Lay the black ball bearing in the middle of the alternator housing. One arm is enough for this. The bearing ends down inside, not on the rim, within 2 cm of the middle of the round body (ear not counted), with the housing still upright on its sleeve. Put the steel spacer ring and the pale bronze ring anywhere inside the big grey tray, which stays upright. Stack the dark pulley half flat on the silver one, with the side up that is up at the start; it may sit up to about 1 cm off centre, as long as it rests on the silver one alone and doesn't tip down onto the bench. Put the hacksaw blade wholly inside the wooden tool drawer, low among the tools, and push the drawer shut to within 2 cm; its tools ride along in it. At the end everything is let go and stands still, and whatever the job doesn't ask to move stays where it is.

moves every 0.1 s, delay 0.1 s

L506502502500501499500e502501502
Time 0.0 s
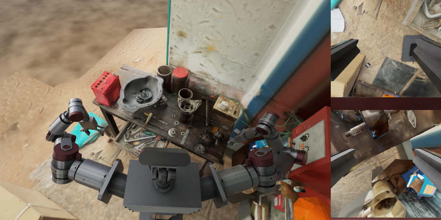C557 R622771366499595530579482559082e667729327 L391774373500600497600500496082e353726351

R498500501 L524505508500504496500e509503507
R498500501 L548510514499507492500e520506514
L570514520498510488500e530508519
L589517523499514486500e540508523
L604519524501516485500e549507525
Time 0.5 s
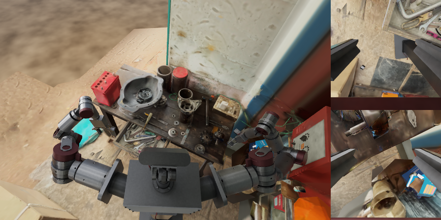C557 R622771366499595530579482559082e667729327 L413779377512599492598487484082e362728356

L615519523503518486500e558505525
L621519521505519487500e566501523
L623517520509521489500e570497519
L622515517513522490500e572493513
L618512515517522491500e572490506
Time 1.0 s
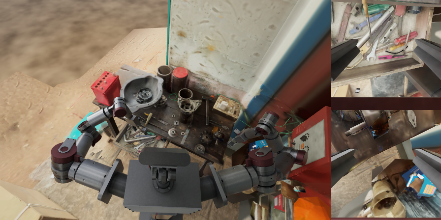C557 R622771366499595530579482559082e667729327 L472791386530595492581470450082e393729365

L611508512519521493500e570487500
L602501509521521494500e566485495
L592495508522521495500e559485490
L579491506521519496500e551486488
L565488503518516496500e540487487
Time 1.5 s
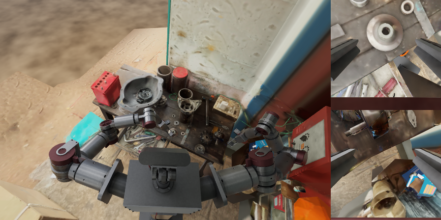C557 R622771366499595530579482559082e667729327 L526794391542590513549489414082e426722362

L549488500514512497500e529491489
L529491500508507498500e517494493
L513494499503503499500e507497497
L505497499
L503498499
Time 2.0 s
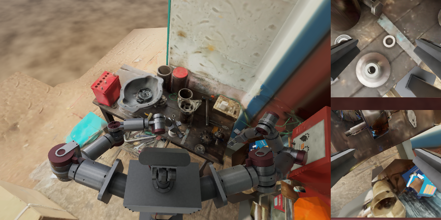C557 R622771366499595530579482559082e667729327 L539791392546587519539500408082e436719358

L502497499
L502497500
L502498500
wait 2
L504506500e503502497
L511520501e513505489
L515529501e520506483
L512524499e517505485
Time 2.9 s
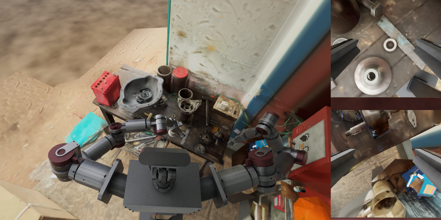C557 R622771366499595530579482559082e667729327 L542797393547586520538501408082e439720355

L506511498e508503493
L502503499
hold
hold
hold
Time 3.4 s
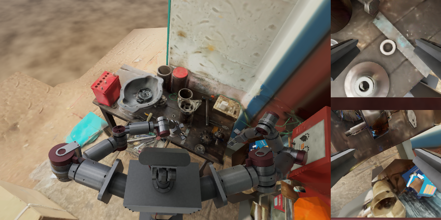C557 R622771366499595530579482559082e667729327 L544800393547586520539500408082e443721352

L500501499500500500461
L500502499501500500461
L500502499501500499471
L500502499500500499490
L499503500e498493505
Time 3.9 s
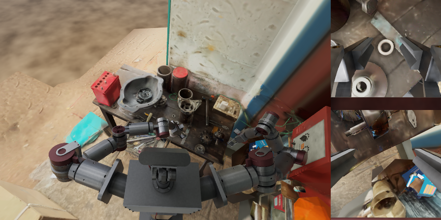C557 R622771366499595530579482559082e667729327 L544801392547586520538501408043e442721352

L500502499e499490506
L499500502
hold
L500501501
hold
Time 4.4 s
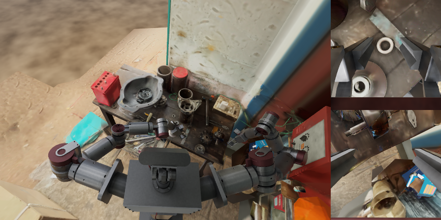C557 R622771366499595530579482559082e667729327 L544802392548586520538500408043e441719354

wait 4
L500498500
L500496500
L500497501500500501460
L500499501500500501460e502495501
L501500499500500500470
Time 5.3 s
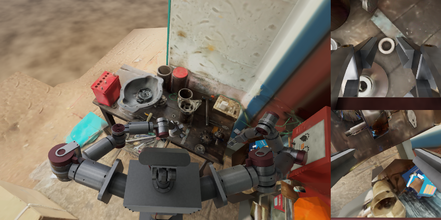C557 R622771366499595530579482559082e667729327 L544801392547586520538500408027e442719354

L500499500500500500474
L499500501500500500474
L500500500500500500474
L497485503
L494470507500499500490
L485460521501496499490
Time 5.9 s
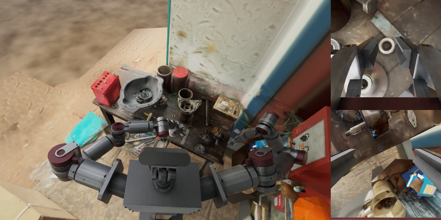C557 R622771366499595530579482559082e667729327 L543797392547586520539500408027e440716356

L477458529501494499490
L473457534501492499490
L473457534501492499490e479471518
L473457533502493500490e481469516
L473456534502493500490
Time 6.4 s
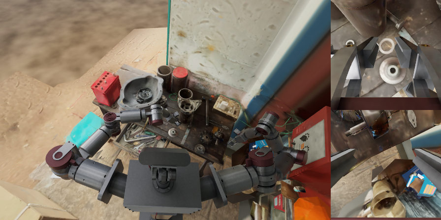C557 R622771366499595530579482559082e667729327 L531775408545585527550501413027e431704366

L474456533501493499490
L474457532501493499490
L474457532501493499490
L474456532501493499490
L474456532501493499490
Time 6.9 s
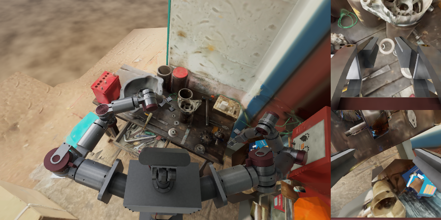C557 R622771366499595530579482559082e667729327 L519753425542584533560501420027e425692370

L475456531501492499490
L478461527501493499490
L481465523501495499490
L489481513500497500490
L497493504
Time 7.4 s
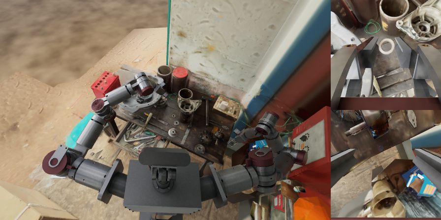C557 R622771366499595530579482559082e667729327 L509737437540584538568501427027e423683370

hold
hold
hold
L479515525501492498490e488511505
L427550575502474496490e468535512
L377581601503463497490e454552513
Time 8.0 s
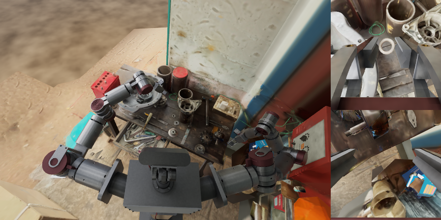C557 R622771366499595530579482559082e667729327 L503740446538582543575500434027e422684370

L414559559502477500490e469535507
L441540530501487501490e479522502
L471518516501493500490e490511501
L485510506500497501490
hold
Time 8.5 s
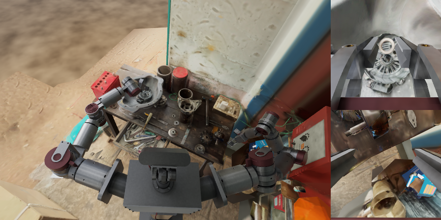C557 R622771366499595530579482559082e667729327 L469762472522580555593501462027e409699374

hold
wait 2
L502506501
L504511502500500499490
L503508501
L502510502
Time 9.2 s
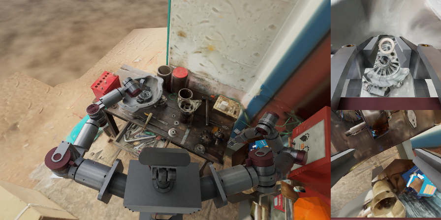C557 R622771366499595530579482559082e667729327 L471764472523580556593500462027e411699373

L503512504
L503511502
L502509502
L501509502
L502507501
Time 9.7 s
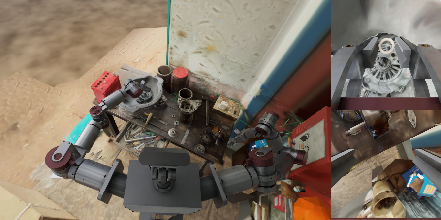C557 R622771366499595530579482559082e667729327 L471769474523580556593500462027e414701372

L502504501
L501502500500500500517
L501501500500500500517
L500500500500500500515
hold
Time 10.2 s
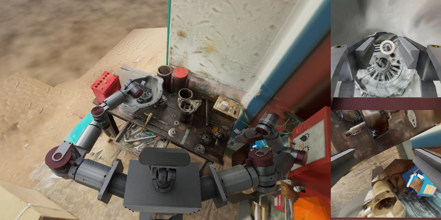C557 R622771366499595530579482559082e667729327 L472770474523580556593500462040e415702372

hold
hold
hold
L500485495500501500500
L499471490500502500500
L502456490503506499500
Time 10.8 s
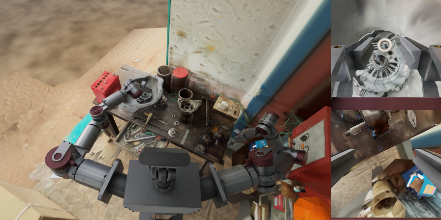C557 R622771366499595530579482559082e667729327 L472768472524580555592500461042e413701373

L508449489505509498500
L507452491505509498500
L507458492504508498500
L504476495502504499500
L500491499
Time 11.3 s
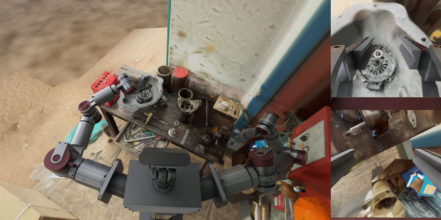C557 R622771366499595530579482559082e667729327 L476746467534576556586500449042e402694375

hold
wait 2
L549509475502513500500e512507500
L635522416504538499500e534519497
L607519429503531499500e529515497
L580514433501523498500e523512496
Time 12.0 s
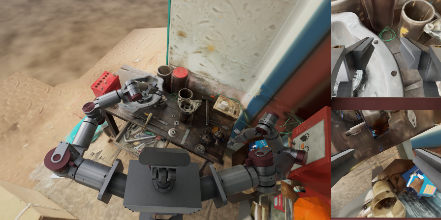C557 R622771366499595530579482559082e667729327 L505749448549573547567502426042e407697374

L542507462501513499500e513506498
L519504482500505499500
hold
hold
hold
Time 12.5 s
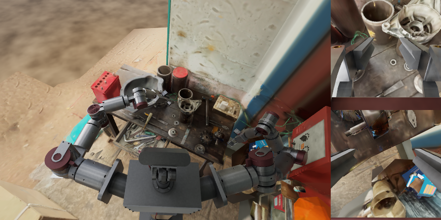C557 R622771366499595530579482559082e667729327 L519751435557572539555502416042e412701373

hold
L504524499498501501500e507509498
L511577494496502503500e519532491
L514616484495503504500e527550483
L510601478495503504500e522545483
L505548485497501502500e511522490
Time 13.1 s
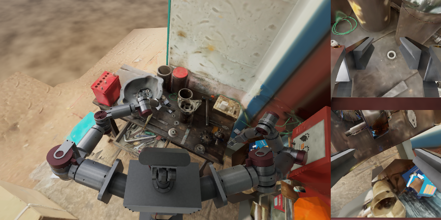C557 R622771366499595530579482559082e667729327 L523782432555576534552501415042e418711370

L503511495
hold
hold
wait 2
L501503501e503501499
L505511504e512504495
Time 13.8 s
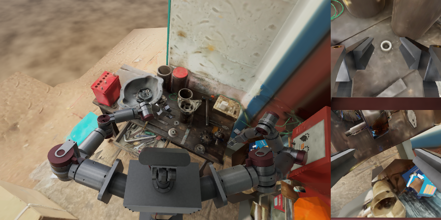C557 R622771366499595530579482559082e667729327 L523790430554577533552500414042e422717366

L509518505e522506490
L511521503e527507487
L509520502e525507486
L506514500e518504490
L504506498e508502495
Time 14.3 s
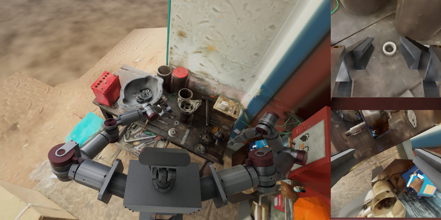C557 R622771366499595530579482559082e667729327 L527798433554577533551501414042e430719362

L502501499
hold
hold
hold
L499502499
L498503498
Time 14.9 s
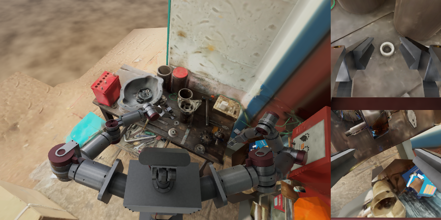C557 R622771366499595530579482559082e667729327 L528799432555577533552500414042e432719361

L499505499
L500505501
L501503500
L502502499
L501501500500501500460
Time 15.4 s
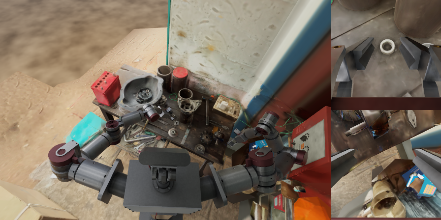C557 R622771366499595530579482559082e667729327 L527801432554577533551501414042e432720360

L501500500500501500460
L500500500500500500470
L500500500500500500476
L500500500500500500476
L500500500500500500476
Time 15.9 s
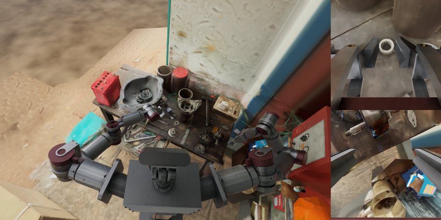C557 R622771366499595530579482559082e667729327 L527801432555577533551500414025e432719360

L498486501
L498472501
L491458506501499501490
L487451507500497501490e475470520
L485447510501497501490e478467518
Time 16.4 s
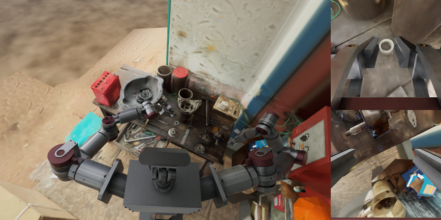C557 R622771366499595530579482559082e667729327 L526789431554578532552499415025e427715365

L484447511501497501490
L486447509500497501490
L487447508500497500490
L488446507500497500490
L487447508500497501490
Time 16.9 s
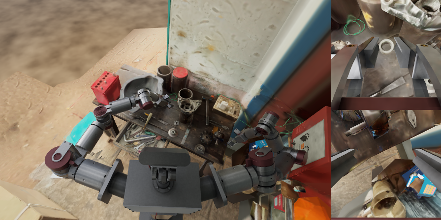C557 R622771366499595530579482559082e667729327 L518761436550579535558500418025e420698371

L488446507500497500490
L488446506500497500490
L490452505499497500490
L494457504499496500490
L498475502
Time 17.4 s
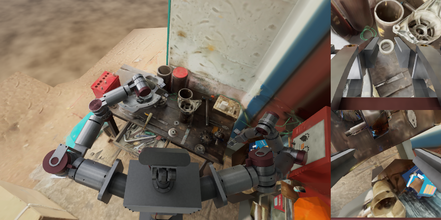C557 R622771366499595530579482559082e667729327 L513739439548580537562499422025e419685371

L501491500
hold
hold
L456528530497488503490e489511504
L366584573490465508490e468533510
L389570555492472507490e473527508
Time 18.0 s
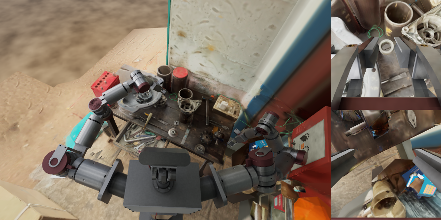C557 R622771366499595530579482559082e667729327 L491748454535584542579498438025e418685371

L405558531494479506490e477523505
L447530516497488503490e487512502
L474515506498495502490
hold
hold
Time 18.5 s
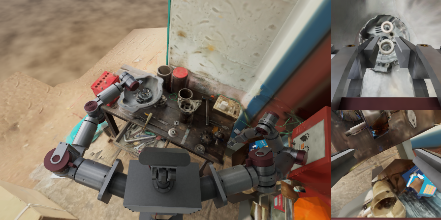C557 R622771366499595530579482559082e667729327 L466763463522588542589500454025e410693374

hold
hold
L502506502
L503512503
L502509501
L502509501
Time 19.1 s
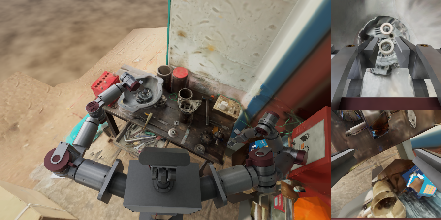C557 R622771366499595530579482559082e667729327 L467765464522588543589500454025e412694373

L502512503
L502511502
L501509501
L501508502
L502507501
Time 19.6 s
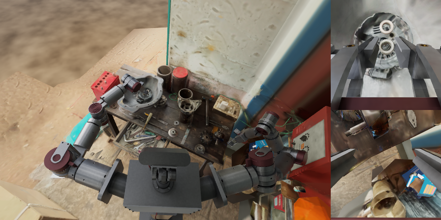C557 R622771366499595530579482559082e667729327 L468769465522588543589500454025e415696373

L502504500
L501502500500500500519
L500501500500500500519
L499501500500500500517
hold
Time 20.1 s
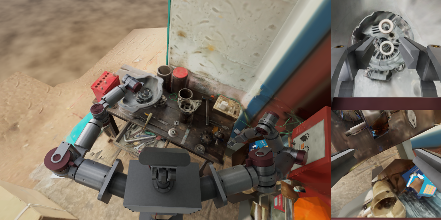C557 R622771366499595530579482559082e667729327 L468770465522588543589500454042e416696372

hold
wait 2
L499488496
L497476492
L494465485501500501540
L495460478501500500540
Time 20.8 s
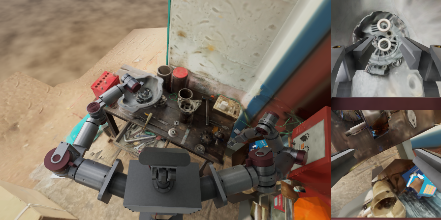C557 R622771366499595530579482559082e667729327 L468765462522588542589500454048e411694373

L494458475501501500529
L494459474501501500510
L495464477
L496469481
L498482490
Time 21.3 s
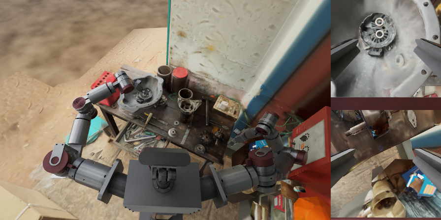C557 R622771366499595530579482559082e667729327 L466747449522588543589500454082e397686375

L499494498
L500499500
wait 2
R498501500500501501500e498501502
R491505500498504502500e493505505
R481511499496507504500e486510511
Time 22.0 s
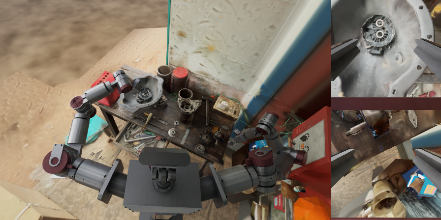C557 R621772366498596529580484557082e665730329 L465743448522587543589501454082e396684375

R470515500495509506500e478515515
R463519499494512507500e471518517
R457521497493513506500e465519519
R452521494492514505500e460518521
R449519493493514504500e456516521
